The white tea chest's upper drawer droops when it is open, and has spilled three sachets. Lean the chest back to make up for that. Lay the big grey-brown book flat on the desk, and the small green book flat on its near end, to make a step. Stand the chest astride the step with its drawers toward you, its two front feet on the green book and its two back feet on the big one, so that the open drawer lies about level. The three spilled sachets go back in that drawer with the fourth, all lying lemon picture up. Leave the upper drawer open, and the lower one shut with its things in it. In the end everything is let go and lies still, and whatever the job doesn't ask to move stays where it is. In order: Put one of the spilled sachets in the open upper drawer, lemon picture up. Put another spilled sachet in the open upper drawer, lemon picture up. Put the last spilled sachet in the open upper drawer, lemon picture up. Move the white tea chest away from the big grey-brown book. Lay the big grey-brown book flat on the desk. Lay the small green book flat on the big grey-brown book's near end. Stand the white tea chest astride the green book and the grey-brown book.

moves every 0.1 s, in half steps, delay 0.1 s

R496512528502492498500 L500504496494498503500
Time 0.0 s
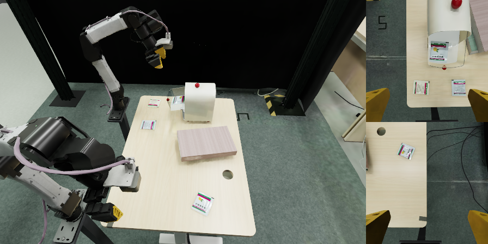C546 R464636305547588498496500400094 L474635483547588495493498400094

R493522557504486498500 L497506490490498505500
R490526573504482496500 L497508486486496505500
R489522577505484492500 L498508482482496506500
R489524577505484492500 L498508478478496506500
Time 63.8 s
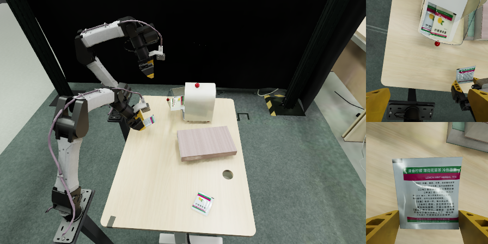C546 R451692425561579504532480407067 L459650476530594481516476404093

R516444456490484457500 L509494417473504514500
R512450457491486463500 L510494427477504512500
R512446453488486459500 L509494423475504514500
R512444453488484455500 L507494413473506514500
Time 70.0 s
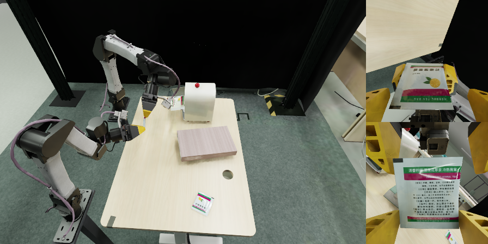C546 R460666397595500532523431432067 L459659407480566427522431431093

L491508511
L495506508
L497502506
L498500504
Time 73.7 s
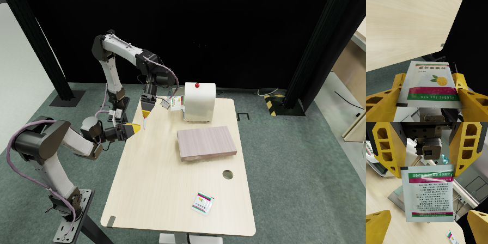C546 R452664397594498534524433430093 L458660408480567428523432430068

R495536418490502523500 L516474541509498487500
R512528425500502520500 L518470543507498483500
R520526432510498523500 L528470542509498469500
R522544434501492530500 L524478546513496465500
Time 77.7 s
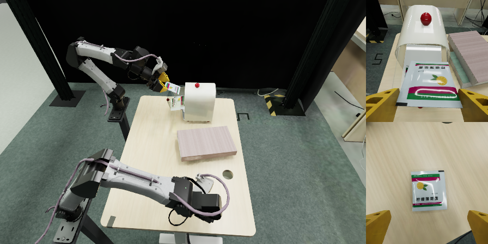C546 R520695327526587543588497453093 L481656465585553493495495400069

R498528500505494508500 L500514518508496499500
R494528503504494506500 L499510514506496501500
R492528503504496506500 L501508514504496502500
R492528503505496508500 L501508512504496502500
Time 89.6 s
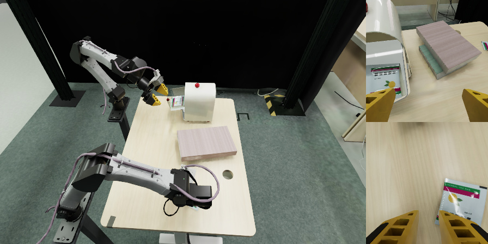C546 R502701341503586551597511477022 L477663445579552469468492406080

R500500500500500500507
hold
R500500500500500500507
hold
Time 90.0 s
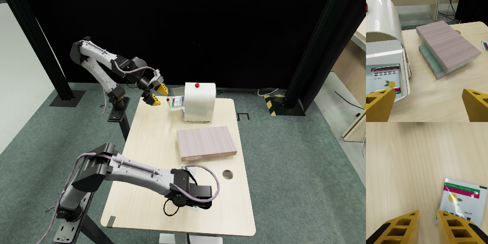C546 R502701341503586551597511477018 L477663445579552469468492406080

R500500500500500500507
hold
R500500500500500500507
hold
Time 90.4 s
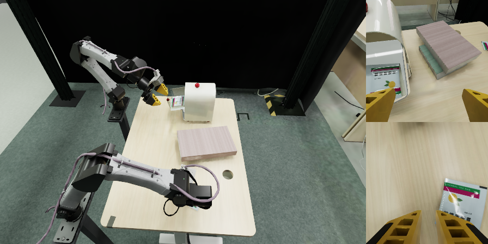C546 R502701341503586551597511477015 L477663445579552469468492406080

R500500500500500500507
hold
R500500500500500500507
hold
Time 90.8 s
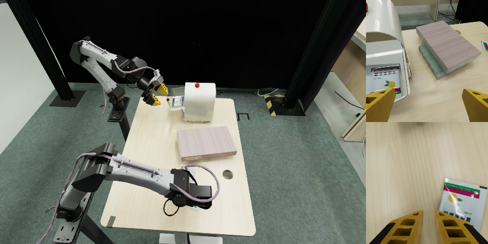C546 R502701341503586551597511477011 L477663445579552469468492406080

R500500500500500500507
hold
R500500500500500500507
hold
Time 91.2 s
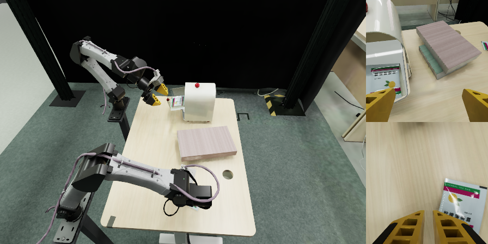C546 R502701341503586551597511477007 L477663445579552469468492406080

R500500500500500500507
hold
R500500500500500500507
hold
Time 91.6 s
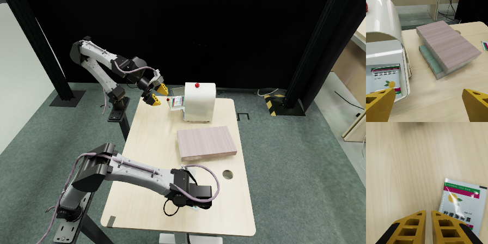C546 R502701341503586551597511477004 L477663445579552469468492406080

R500500500500500500507
hold
R500500500500500500507
hold
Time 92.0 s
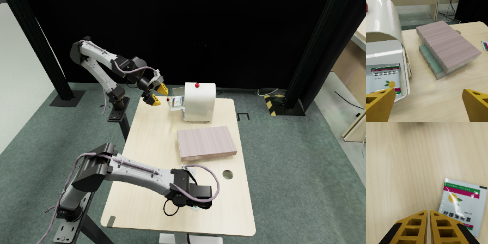C546 R502701341503586551597511477000 L477663445579552469468492406080

R500500500500500500507
hold
R511494487500510496540
R524488476499518490540
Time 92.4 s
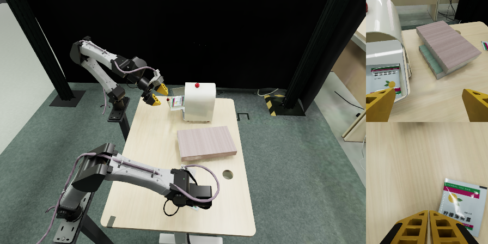C546 R503701341503586551597510476020 L477663445579552469468492406080

R529482467497524488540
R519484468497526492540
R510492473498524496540
R500504482496518502523
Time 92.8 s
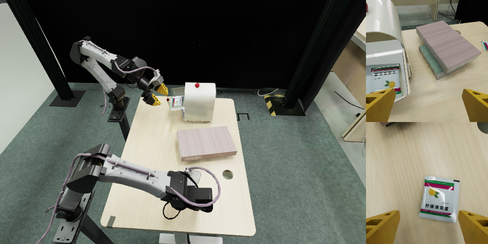C546 R509696336518585550594501465085 L477663445579552469468492406080

R498506482496514504508
R501506484496514502500
R502504482496514498500
R502504480494514499500
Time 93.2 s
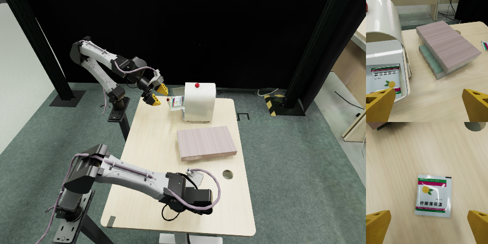C546 R511695334522584549591500459093 L477663445579552469468492406080

R500504480494514501500
R500504482494514501500
R497508484494510503500
R493508489496506502500
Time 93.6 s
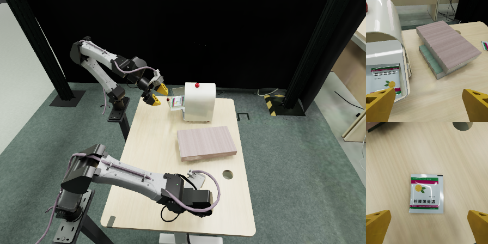C546 R512694332526584547589498455093 L477663445579552469468492406080

R493510493496504502500
R491510493496504502500
R492510495496504502500
R492510495496504504500
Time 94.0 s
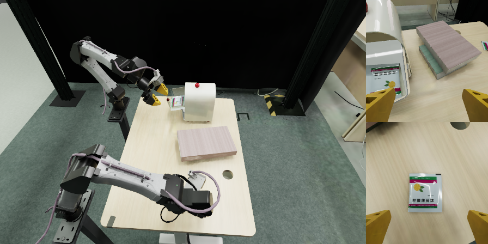C546 R512695332526584547589498454093 L477663445579552469468492406080

R494508495
R496504496
R496504498
hold
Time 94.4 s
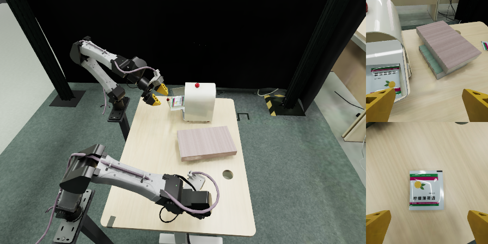C546 R511696331526585545588499452093 L477663445579552469468492406080

hold
hold
R501524506
R499544508498498502500
R495556510
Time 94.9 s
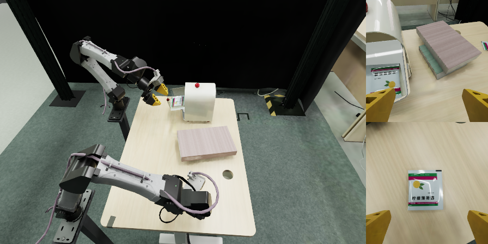C546 R512697331527585545588497452093 L477663445579552469468492406080

R495560510499498506500
R493564511499498508500
R491564513499498512500
R489564515499498514500
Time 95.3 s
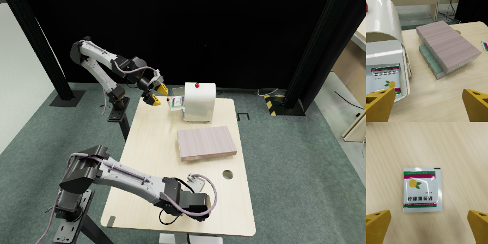C546 R512702330528586543587496451093 L477663445579552469468492406080

R491560517501498512500
R491556517501496510500
R489556517501496510500
R489556517501496510500
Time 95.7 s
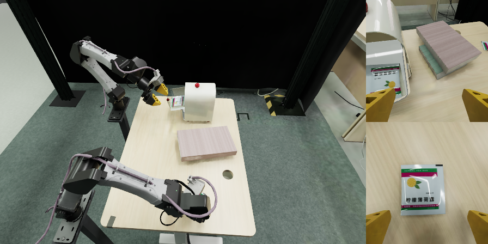C546 R512705330528586543587496451093 L477663445579552469468492406080

R489554517501496510500
R489548517501496512500
R489542515501496510500
R491538515501496510500
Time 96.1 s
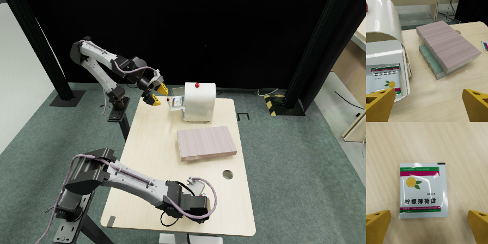C546 R512707331527586543587497452093 L477663445579552469468492406080

R491536515501496510500
R491536515501496510500
R493528513501498508500
R499512506
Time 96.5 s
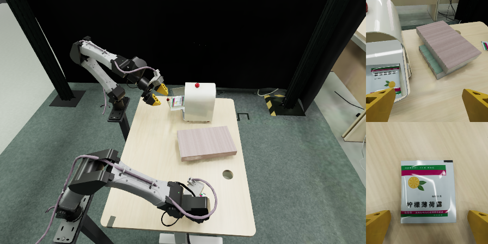C546 R511711332523587544588500453093 L477663445579552469468492406080

hold
hold
R502502502500500500495
R502502502500500500495
R502502502500500500494
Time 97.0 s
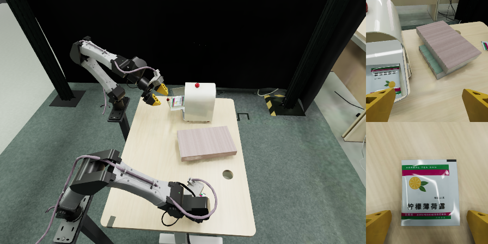C546 R511711332524587544588500453088 L477663445579552469468492406080

R502502502500500500494
R502502500500500500494
R500502500500500500494
R500500500500500500494
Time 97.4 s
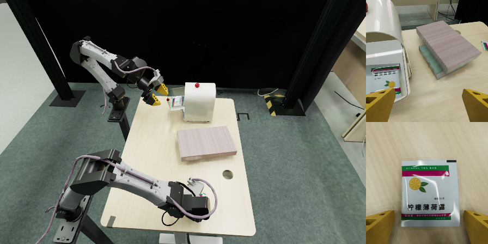C546 R511711333524587544588500453080 L477663445579552469468492406080

R500500500500500500494
R500502500500500500494
R500502500500500500494
R500500500500500500494
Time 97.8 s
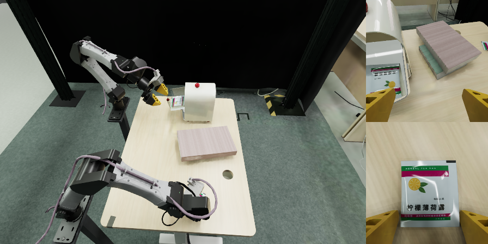C546 R511711333524587544588500453070 L477663445579552469468492406080

R498500500500500500494
R498500500500500500494
R498500500500500500494
R498500500500500500495
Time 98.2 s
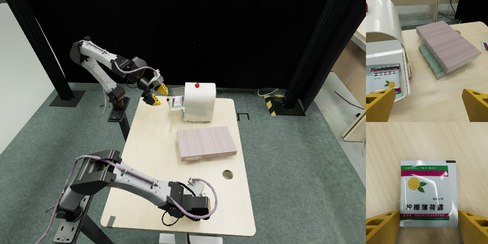C546 R511711333524587544588500453067 L477663445579552469468492406080

R498500500500500500495
R498500500500500500507
hold
hold
hold
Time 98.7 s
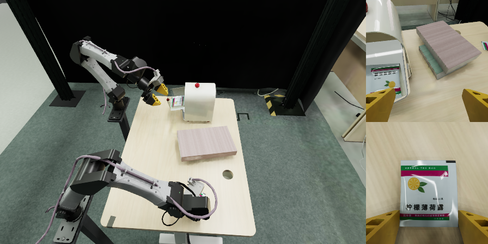C546 R511711333524587544588500453067 L477663445579552469468492406080

R498474500
R498448500
R502420500
R510394499499500494500
R526398498499500486500
R534412497498500480500
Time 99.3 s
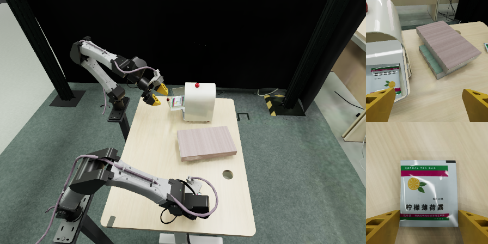C546 R508705333517588544588506453067 L477663445579552469468492406080

R528436496498500482500
R518450496499500486500
R518450496499500486500
R516452497499500488500
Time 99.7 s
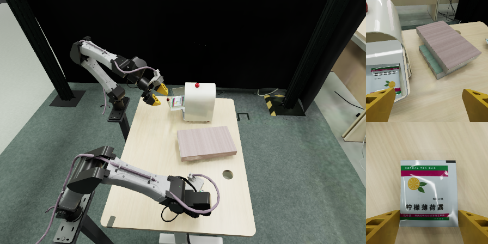C546 R509703333519588544588505453067 L477663445579552469468492406080

R516456497501500488500
R514468497501500490500
R506484499
hold
